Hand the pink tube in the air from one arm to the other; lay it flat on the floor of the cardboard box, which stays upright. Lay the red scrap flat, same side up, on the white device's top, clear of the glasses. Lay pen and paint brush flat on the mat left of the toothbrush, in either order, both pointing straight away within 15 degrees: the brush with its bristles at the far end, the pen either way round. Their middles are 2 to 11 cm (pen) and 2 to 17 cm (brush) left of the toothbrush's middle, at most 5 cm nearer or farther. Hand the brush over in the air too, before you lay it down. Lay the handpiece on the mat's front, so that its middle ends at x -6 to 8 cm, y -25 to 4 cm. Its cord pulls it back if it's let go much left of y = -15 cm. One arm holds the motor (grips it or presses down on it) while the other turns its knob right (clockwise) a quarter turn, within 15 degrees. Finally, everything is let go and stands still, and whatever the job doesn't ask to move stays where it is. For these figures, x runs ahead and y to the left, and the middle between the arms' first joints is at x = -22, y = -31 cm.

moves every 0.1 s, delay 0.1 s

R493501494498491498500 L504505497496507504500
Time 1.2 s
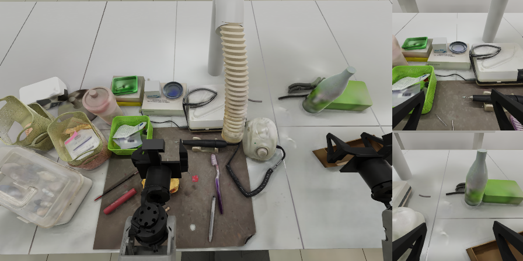C567 R603613297501535594600499499089e596604138 L477618295499539592600501501089e482603136

R488506488495483495500 L507509493492514508500
R488507484494479492494 L509514489488521513489
R494508487494484493494 L504507493493514509489
R491507487494483493500 L506509492491518511494e445492508
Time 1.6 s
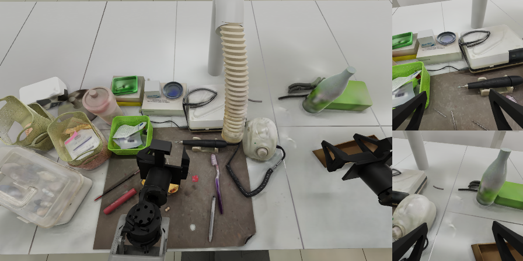C567 R597614293483540590598494521085e608602136 L480622292511549587598508483081e470601136

R491505489495485494500 L507506494494513507500
R488505487495482494500 L510510491491519511493e444489514
R493506488495485494500 L502505495494512509493
R490507487495482494500 L506509493491518512500e443487522
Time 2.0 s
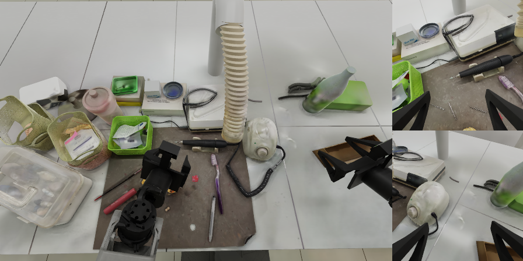C567 R592615289466547582590489543084e624598137 L484626289522558578592515463072e454599139

R492506489496485494500 L505505496493513508500
R489506488495482494491 L509509492490519510493e446486528
R493504491496485494491 L502506496494513509493
R490503490495482493500 L503509494492518512500e450483533
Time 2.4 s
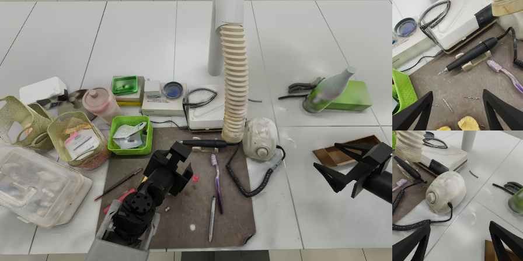C567 R586617283451554569576487564077e640594141 L487629285530568566581518444065e439595146

R494504492496486494500 L503507496494513508500
R490504489495482494500 L506510494491518510493e456483538
R495504492496486494500 L500506498494512509493
R490504489495481493500 L503508496492518512500e461482543
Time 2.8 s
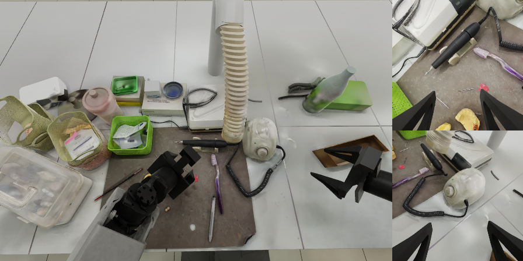C567 R580618278441561552558487581074e653589149 L491633282535578552566519427058e425590155

R495503493497486494500 L500504499495512508500
R491503491496481493492 L504508496492517510493e470483543
R497502496497486494492 L498505501495511509493
R491503492496483494500 L506510494491518511500e477485547
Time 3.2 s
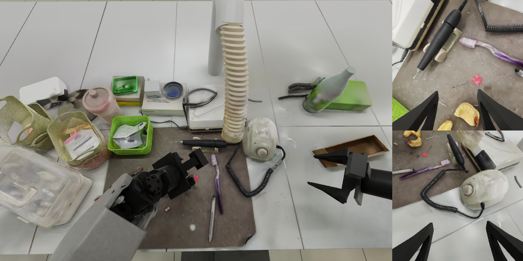C567 R575619273435569533536489593069e663585160 L493636278536586537548517414050e415585167

R497501499498487495500 L499503502496512508500
R492502493496484495500 L501506501493517511493e485487546
R496501497498486495500 L501503502495512508493
R493501495497484494500 L506508497491518511500e493492545
